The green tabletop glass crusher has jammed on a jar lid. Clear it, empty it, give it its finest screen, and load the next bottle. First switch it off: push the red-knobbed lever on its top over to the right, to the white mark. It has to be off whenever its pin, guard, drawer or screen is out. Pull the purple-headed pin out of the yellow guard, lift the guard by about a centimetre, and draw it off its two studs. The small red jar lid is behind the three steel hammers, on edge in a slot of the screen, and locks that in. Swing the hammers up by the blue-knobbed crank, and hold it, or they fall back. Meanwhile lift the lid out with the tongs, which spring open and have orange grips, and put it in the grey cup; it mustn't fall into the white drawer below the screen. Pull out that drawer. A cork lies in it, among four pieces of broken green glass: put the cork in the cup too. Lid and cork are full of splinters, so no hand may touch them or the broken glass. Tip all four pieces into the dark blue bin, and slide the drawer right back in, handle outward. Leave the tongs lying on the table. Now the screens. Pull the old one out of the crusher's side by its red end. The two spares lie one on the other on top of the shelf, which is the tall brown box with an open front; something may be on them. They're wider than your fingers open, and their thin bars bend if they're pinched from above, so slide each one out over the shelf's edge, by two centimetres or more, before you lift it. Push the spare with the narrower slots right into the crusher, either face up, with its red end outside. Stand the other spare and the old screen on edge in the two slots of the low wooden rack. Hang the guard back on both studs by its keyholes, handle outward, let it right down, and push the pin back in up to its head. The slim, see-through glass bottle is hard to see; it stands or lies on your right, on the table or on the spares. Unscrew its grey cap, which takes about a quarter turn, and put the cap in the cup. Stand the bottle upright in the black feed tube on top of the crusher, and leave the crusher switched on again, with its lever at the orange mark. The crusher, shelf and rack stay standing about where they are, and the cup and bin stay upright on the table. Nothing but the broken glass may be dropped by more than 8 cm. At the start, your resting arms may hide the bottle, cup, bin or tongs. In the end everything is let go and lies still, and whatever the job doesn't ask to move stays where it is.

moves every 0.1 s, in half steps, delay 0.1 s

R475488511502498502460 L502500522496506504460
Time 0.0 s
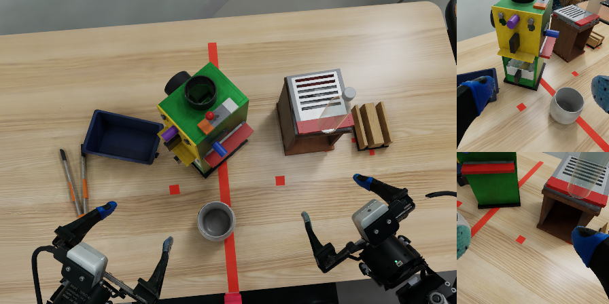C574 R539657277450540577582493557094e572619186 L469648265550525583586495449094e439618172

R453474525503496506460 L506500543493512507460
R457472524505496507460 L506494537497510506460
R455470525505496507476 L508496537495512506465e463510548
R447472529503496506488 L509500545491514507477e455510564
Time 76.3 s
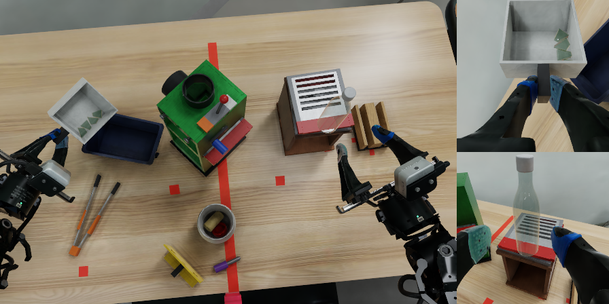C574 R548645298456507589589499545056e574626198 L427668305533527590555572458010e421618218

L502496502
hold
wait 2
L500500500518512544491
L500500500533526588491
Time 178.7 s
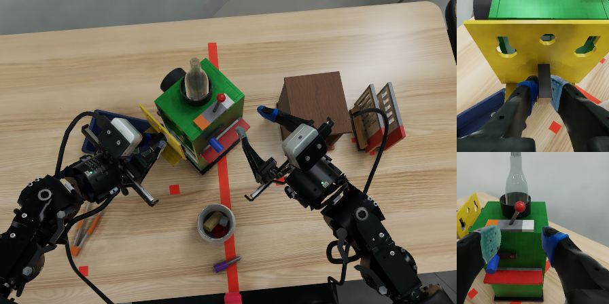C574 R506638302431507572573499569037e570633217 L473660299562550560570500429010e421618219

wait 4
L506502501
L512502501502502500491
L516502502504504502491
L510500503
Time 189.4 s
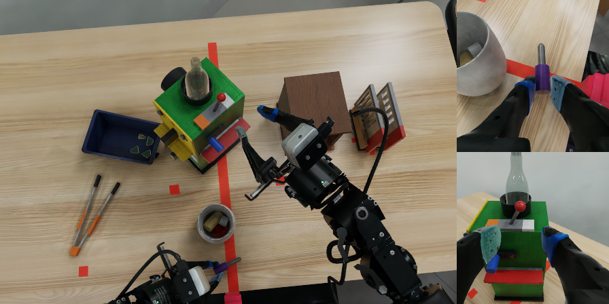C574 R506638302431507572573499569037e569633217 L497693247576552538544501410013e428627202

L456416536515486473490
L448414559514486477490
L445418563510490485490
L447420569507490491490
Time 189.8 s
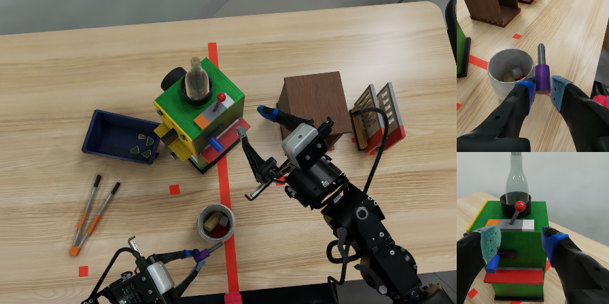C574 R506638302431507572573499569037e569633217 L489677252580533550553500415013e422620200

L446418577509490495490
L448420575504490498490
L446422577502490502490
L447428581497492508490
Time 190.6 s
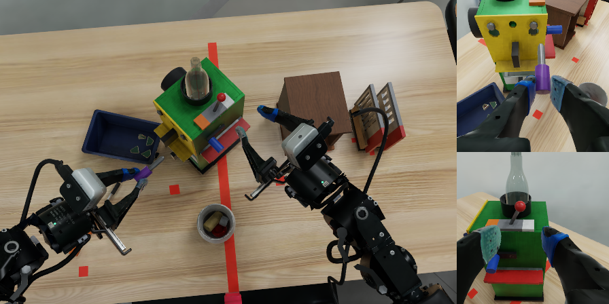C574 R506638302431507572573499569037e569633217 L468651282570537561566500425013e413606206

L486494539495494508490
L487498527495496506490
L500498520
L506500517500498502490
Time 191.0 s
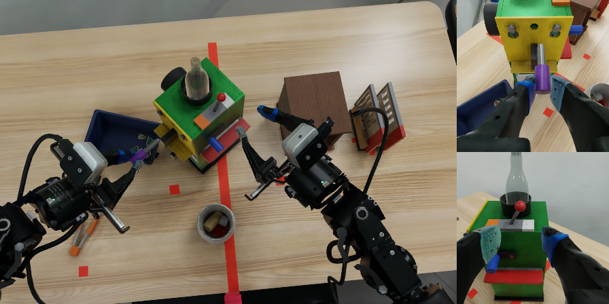C574 R506638302431507572573499569037e569633217 L466651289565545561568500427013e414609209

L510500515
L508500515500498502490
L507500515
L507502513
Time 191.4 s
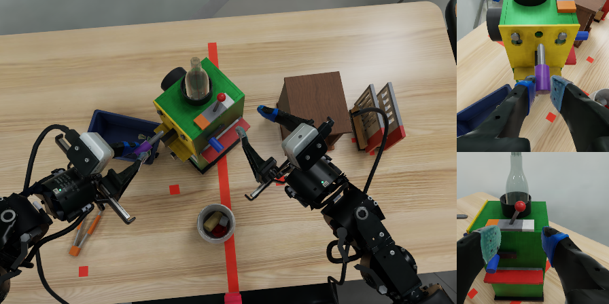C574 R506638302431507572573499569037e569633217 L467650292564546561569501427013e416611211

L507502511498498502490
L503502506
hold
hold
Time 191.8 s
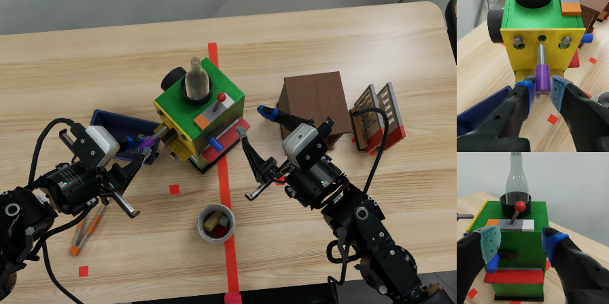C574 R506638302431507572573499569037e569633217 L468651294563547561569501428013e417613213

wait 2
L506502505496502504490
L511502509493504505490
L509498509496504504490
L507500507
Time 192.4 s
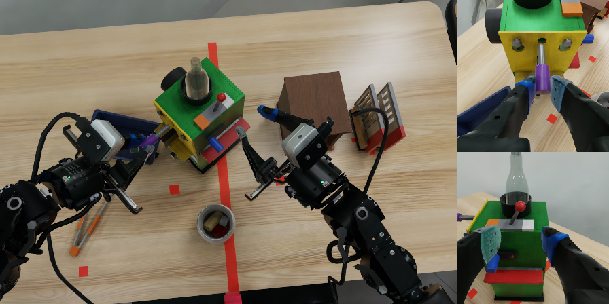C574 R506638302431507572573499569037e569633217 L470651295563550559568500427013e417614215

L509502507
L510500505
L507500507
L507502511
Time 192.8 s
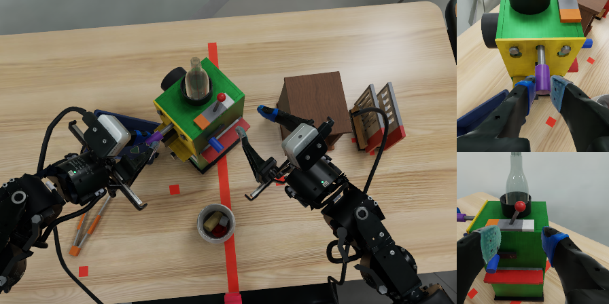C574 R506638302431507572573499569037e569633217 L471651296564551558568500426013e418615217

L507502509
L502500504
hold
hold
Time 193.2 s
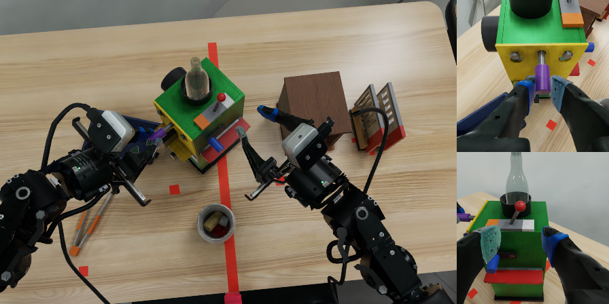C574 R506638302431507572573499569037e569633217 L472651298563551558568500426013e419616218

hold
L505500507
L511500509
L513500511502498498490
L511500511
L511502511
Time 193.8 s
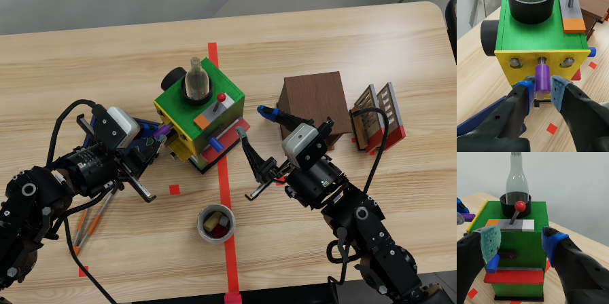C574 R506638302431507572573499569037e569633217 L474651299563550559568500427013e420617219

L511500511
L507500507
L504500502
hold
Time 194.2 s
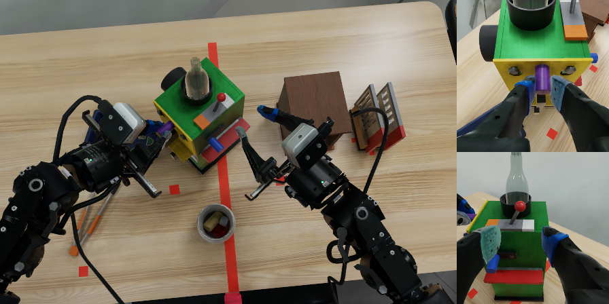C574 R506638302431507572573499569037e569633217 L476651301563550559568500427013e421618221

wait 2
R483498510 L502500502502500500516
R466500519 L502500502502500500516
R459500524 L487488487500500498513
R463502522 L472482475
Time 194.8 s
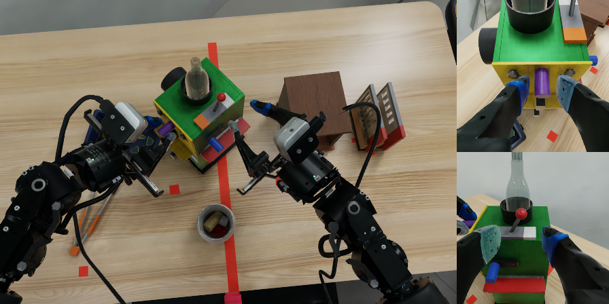C574 R503638304432506573573499569037e567634219 L477651301563550559568500427027e422618221

R470502521 L469480473
R483502512 L484488480
R487504509 L488490483
R491504511 L488490483
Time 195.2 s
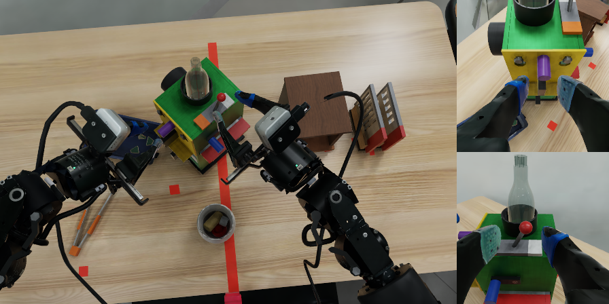C574 R497637307431506572573499569037e562636223 L472648298563550560569500428028e418614217

R487502509 L484490484
R491502509 L488492485
R491502507 L490494485
R491502507 L489492487
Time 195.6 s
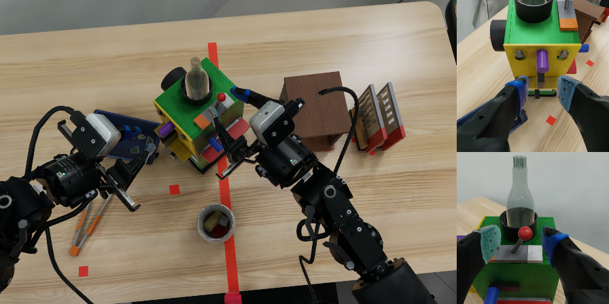C574 R495638309432506573573499569037e561636225 L469646295563550560569500428028e416611214

R491504505 L489492487
R491504505 L491492487
R496504504 L495496489
L499500494
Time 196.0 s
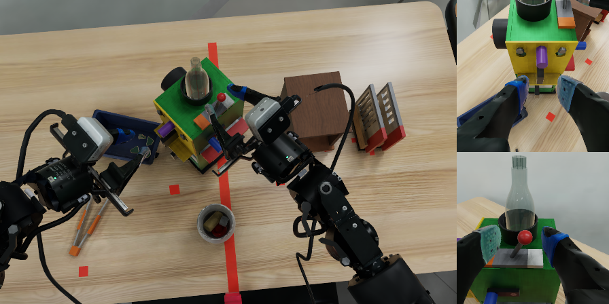C574 R494638310431506573573499569037e560636227 L467644294563550560569500428028e415609213

L500500496
L500500496
L498500496
L498500496
hold
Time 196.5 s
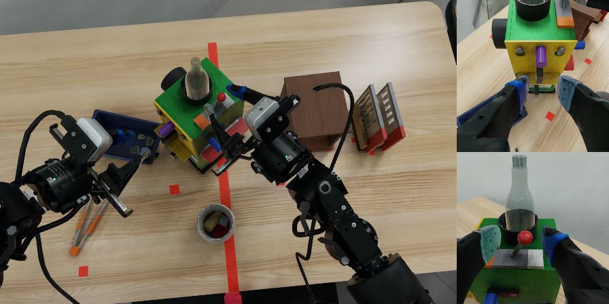C574 R494638311431507573573499569037e559636227 L467644293563550560569500427028e415609213

hold
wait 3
R489500491
R478500482
R473498473
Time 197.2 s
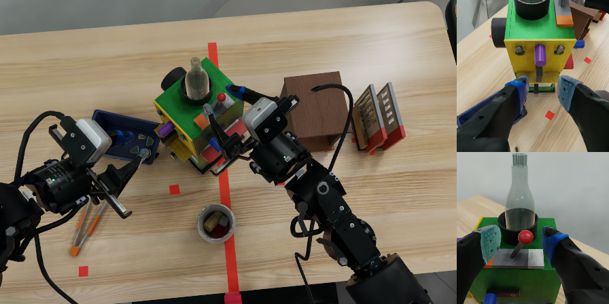C574 R493638310432507573573498568037e559637227 L467644293563550559568500427028e415609212

R477500473
R478504476
R484506482
R488504485496496502500
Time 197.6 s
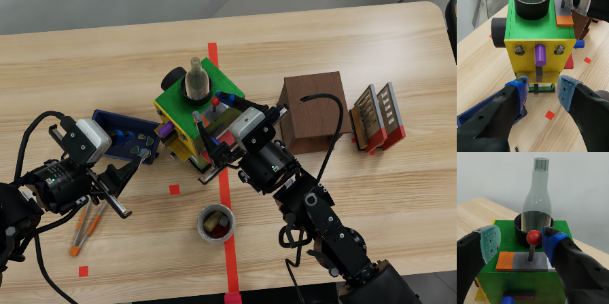C574 R490638307433506574574498568038e557637225 L467644293563550559568500427028e415609212

R488502485
R484502480
R484504480
R484502482
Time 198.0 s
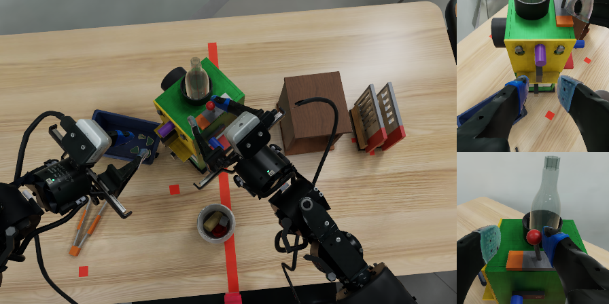C574 R488638305432507573573499568038e557638224 L467644293563550559568500427028e415609212

R489502487
R493500491
R497500494
R497500494
